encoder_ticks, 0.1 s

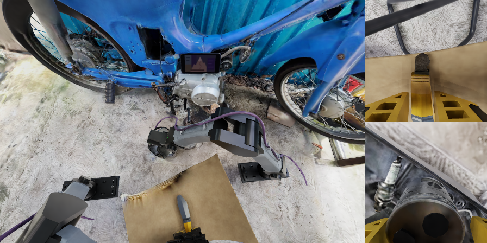R joints 70 137 82 -27 7 35, 167 42 58, 16 9 -98, 56 -83 1, 69. L joints -119 118 106 -78 -13 55, -157 -2 283, 20 -10 -97, -10 99 -13, 19. Camera -31 29 810, 41 -9 -91, -10 -99 5
2844,3601,2977,1741,2125,2452,69,698,3388,3250,1159,1902,2673,19

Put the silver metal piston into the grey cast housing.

2843,3582,2992,1714,2121,2452,69,700,3395,3250,1165,1908,2663,0
